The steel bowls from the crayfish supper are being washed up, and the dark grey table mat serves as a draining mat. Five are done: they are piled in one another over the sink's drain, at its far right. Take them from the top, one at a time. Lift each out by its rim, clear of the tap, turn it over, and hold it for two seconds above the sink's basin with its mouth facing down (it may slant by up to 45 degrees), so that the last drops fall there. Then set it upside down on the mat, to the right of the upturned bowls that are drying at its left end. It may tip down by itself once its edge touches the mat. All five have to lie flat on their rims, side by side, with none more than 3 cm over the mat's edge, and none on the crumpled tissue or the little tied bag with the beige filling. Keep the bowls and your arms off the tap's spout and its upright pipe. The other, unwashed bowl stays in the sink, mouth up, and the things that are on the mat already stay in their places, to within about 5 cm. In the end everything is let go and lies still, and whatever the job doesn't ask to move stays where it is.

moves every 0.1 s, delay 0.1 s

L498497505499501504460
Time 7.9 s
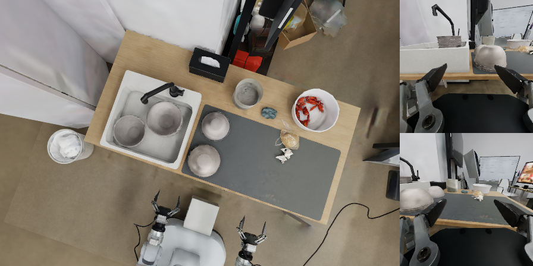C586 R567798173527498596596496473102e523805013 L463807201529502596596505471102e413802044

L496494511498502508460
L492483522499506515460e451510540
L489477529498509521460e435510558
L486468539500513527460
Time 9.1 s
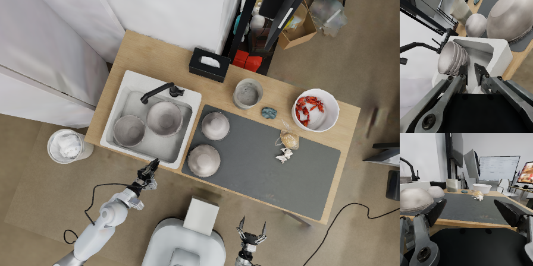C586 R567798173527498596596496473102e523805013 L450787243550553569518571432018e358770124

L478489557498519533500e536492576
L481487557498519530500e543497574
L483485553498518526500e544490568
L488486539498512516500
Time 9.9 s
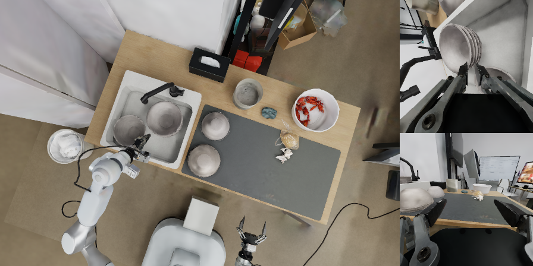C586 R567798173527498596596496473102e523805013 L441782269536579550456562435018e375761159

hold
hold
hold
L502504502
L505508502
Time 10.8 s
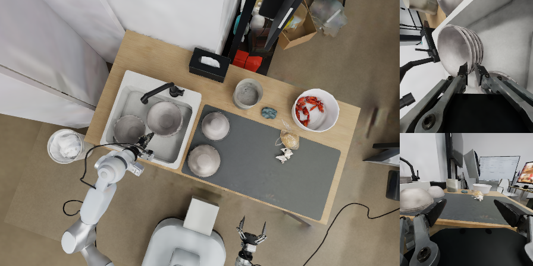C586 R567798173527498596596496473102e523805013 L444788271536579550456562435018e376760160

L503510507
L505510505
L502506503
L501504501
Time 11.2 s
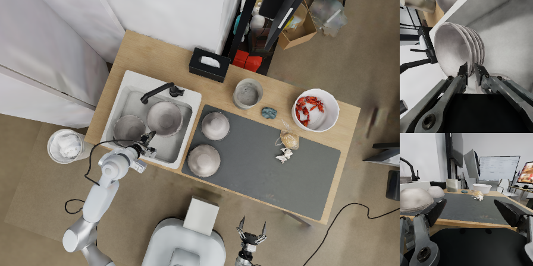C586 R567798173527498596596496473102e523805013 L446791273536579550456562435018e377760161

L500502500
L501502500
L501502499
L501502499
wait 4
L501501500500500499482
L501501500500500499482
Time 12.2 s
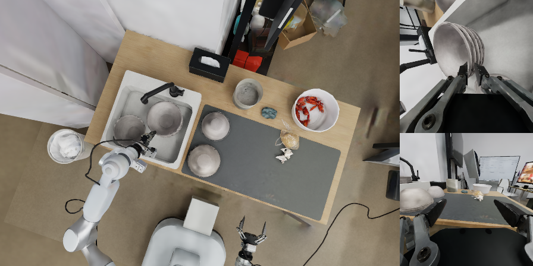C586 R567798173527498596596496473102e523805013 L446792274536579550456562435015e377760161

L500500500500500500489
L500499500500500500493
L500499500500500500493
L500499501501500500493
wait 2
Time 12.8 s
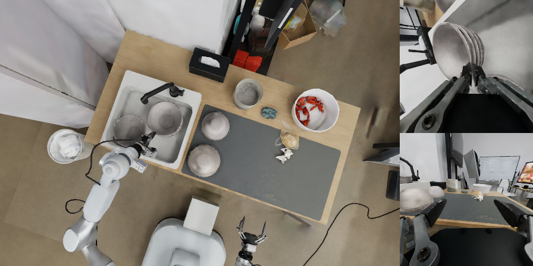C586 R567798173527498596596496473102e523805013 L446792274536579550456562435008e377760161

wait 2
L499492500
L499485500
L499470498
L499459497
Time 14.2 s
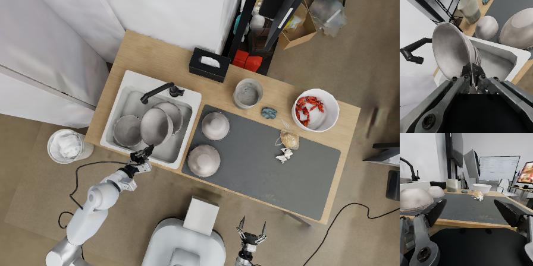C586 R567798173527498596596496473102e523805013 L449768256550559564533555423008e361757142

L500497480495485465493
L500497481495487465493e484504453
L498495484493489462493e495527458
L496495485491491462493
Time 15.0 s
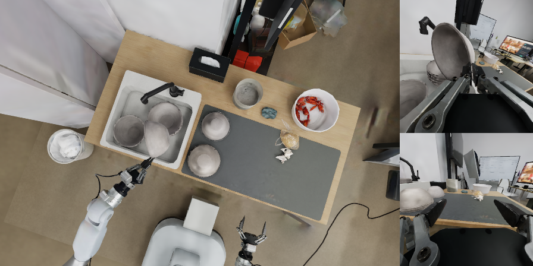C586 R567798173527498596596496473102e523805013 L449761244568507573571471436008e362783113

L487495502488503462493
L486494504488505462493e517523495
L485497508488508463493e512514502
L485502510488510464494
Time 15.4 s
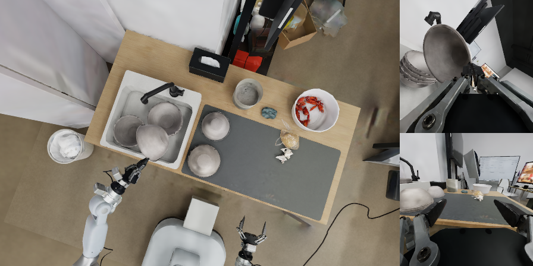C586 R567798173527498596596496473102e523805013 L445758244570481569539429441007e369794109

L485507513487513465494
L486507514488515465494e511507521
L487508517490515468494e506500526
L490513518491515473494
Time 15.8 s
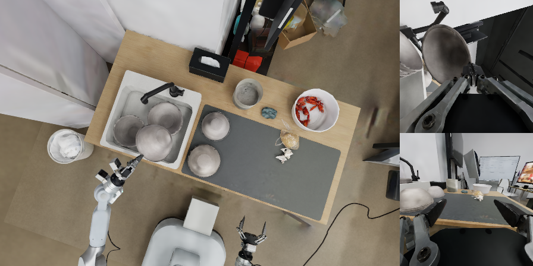C586 R567798173527498596596496473102e523805013 L440758247567456560486413452006e375799114

L494511515493511481494
L496508513495508486494e499492521
L498502506498504492494e492488514
L500504504
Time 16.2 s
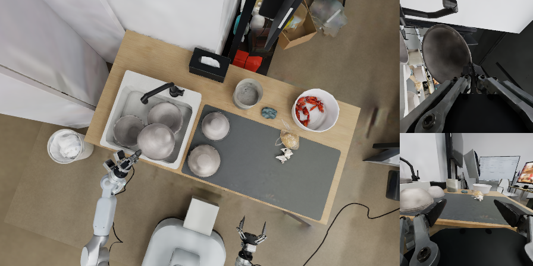C586 R567798173527498596596496473102e523805013 L438761252563444554457417464006e377799123

hold
hold
hold
hold
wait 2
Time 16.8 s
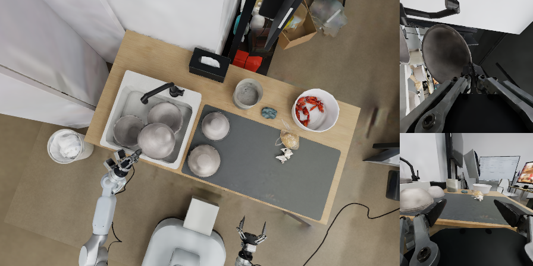C586 R567798173527498596596496473102e523805013 L438762252562444555457417465006e376797124

hold
hold
hold
hold
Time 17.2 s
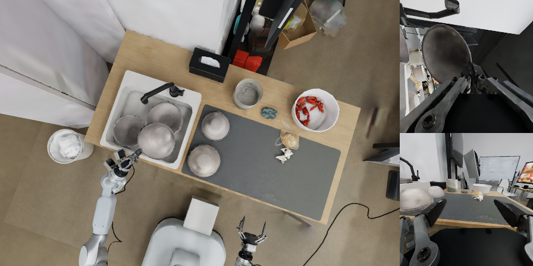C586 R567798173527498596596496473102e523805013 L438762252562444554457417465006e376797124

hold
hold
hold
hold
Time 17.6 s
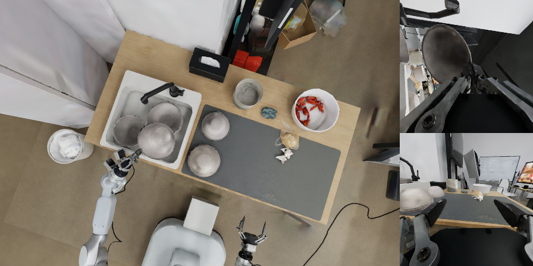C586 R567798173527498596596496473102e523805013 L438762252562444554457417465006e376797124

hold
hold
hold
hold
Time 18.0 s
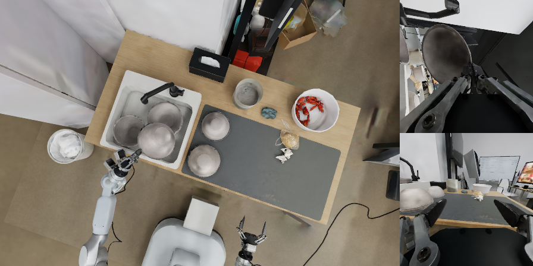C586 R567798173527498596596496473102e523805013 L438762252562444554457417465006e376797124

hold
hold
hold
hold
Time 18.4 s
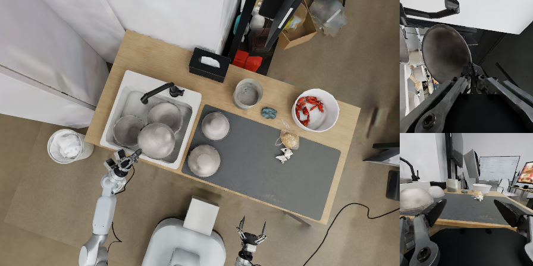C586 R567798173527498596596496473102e523805013 L438762252562444554457417465006e376797124

hold
hold
hold
R498498504501500499460 L509499498499500501494
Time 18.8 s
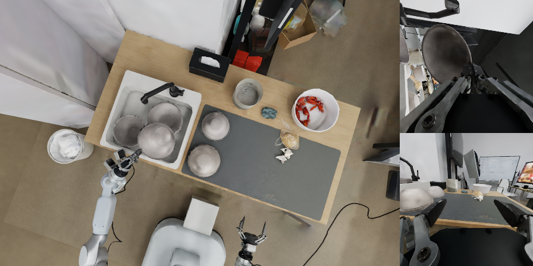C586 R567798173527498596596496473102e523805013 L438762252562444554457417465006e376797124

R497496507501500498460 L517499496498500502494
R495492513502499496460e531508506 L534498491496499504494e485488493
R493490518502499495460e541510509 L545498488494498505494e484486491
R488488524503498493470 L562498481493498506494
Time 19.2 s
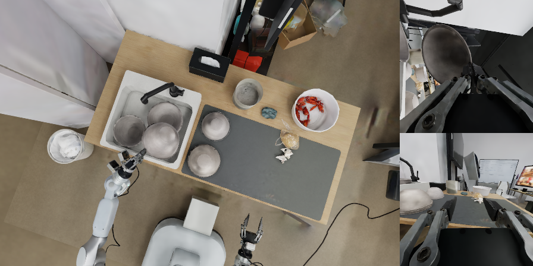C586 R566796176527495596596492473055e528807015 L445761252562449559460414467006e374796122

R487486527504498492483 L569497479492496506494
R486483532505498491495e534518531 L572495477491496505494
R486481535505499490500e542518536 L572492476491495504494
R482481537505498489500 L572493476492495503494e530527503
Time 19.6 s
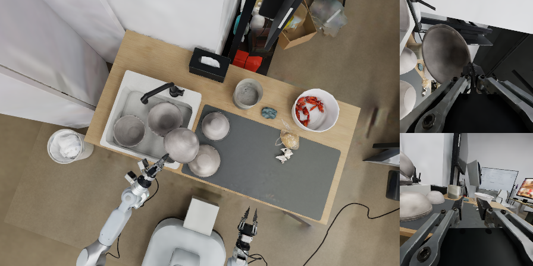C586 R562790187524487596595482474031e540813025 L471762247561463570471407477006e375798120

R482481537505498491500 L572489474493497503494e538529510
R486484534504498492500e524512540 L570490477492498503494
R488485530504499493500e527508537 L569489478492498504494
R489489525503499493500 L570490477491501506494
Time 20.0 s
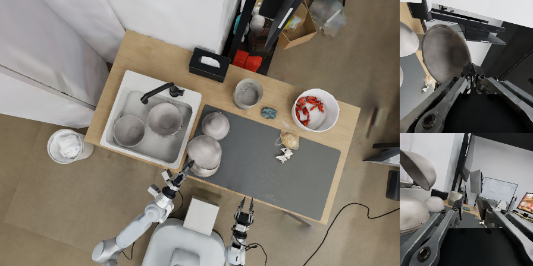C586 R556783201520478595593472474031e549819040 L498762239558477579479403488006e389807125

R489491522503499495500 L570490476491503506495
R494493516502500496500 L560490479492502506495e550508530
R495494512502500497500e516500516 L553493480492502505495e551507525
R498497507e519497510 L536494485494501503495
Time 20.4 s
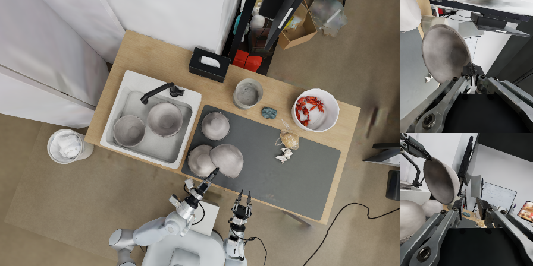C586 R553779208517473595591467474031e554821049 L523761231560495580489401502006e407811137

R498500503 L525495489496500502495
L511497496
L504497498e509503498
Le505504495
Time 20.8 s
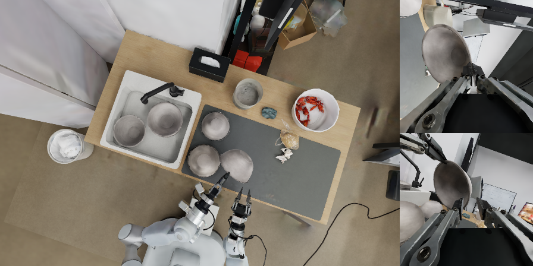C586 R552778209517472595590466474031e558821051 L532759227561500579491401507006e416811142

L498501501
L498501501
hold
hold
hold
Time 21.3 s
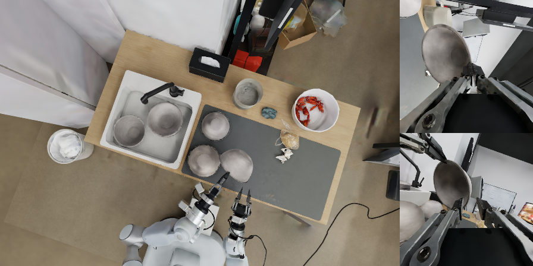C586 R552778209517472595590466474031e558821051 L532759228561500580491401507006e417812142

hold
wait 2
R501498507501500501500
R502497514502499502500
R502495518503499502500
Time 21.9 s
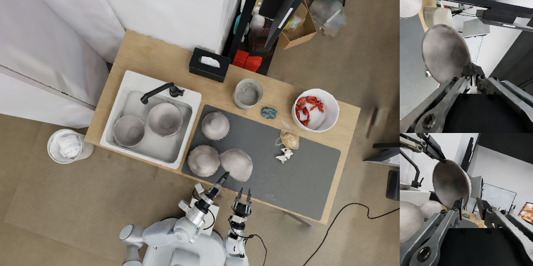C586 R553778211517472594591467474031e558821053 L532759228560501580491401507006e417812141

R502495519502500502500
R502495517e511499520
R501495514e515497517
R500497508
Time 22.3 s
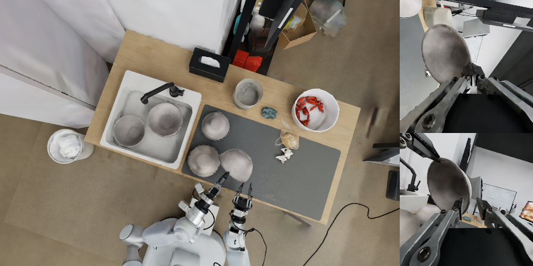C586 R554776218518470594591470473031e559822060 L532759228560500580491401507006e417812141

R499499503
hold
hold
hold
R500500500500500500469
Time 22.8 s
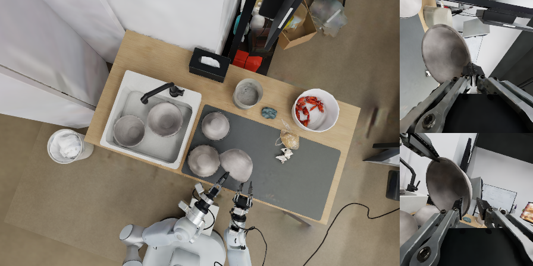C586 R554776219517470594591469473031e561821062 L532759228560500580491401507006e417812141

R500500500500500500469
R500500500500500500480
R500500500500500500495e505498500
R500500500500500500495e505498500
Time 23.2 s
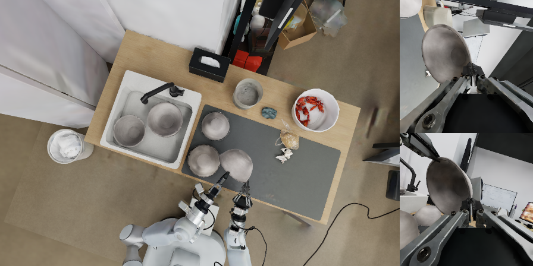C586 R554776219517470594591470473007e561821062 L532759228560500580491401507006e417812141

R500500500500500500495
hold
hold
L500500500500500500514
L500500500500500500512
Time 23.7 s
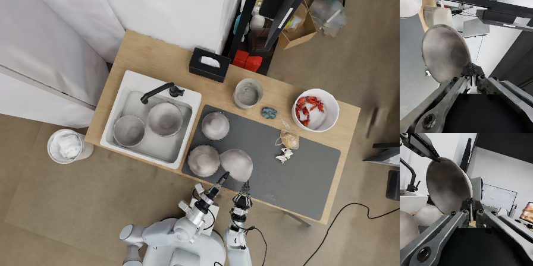C586 R554776219517470594591470473007e562821063 L532759228560500580491401507007e417812141

L500500500500500500509
hold
hold
hold
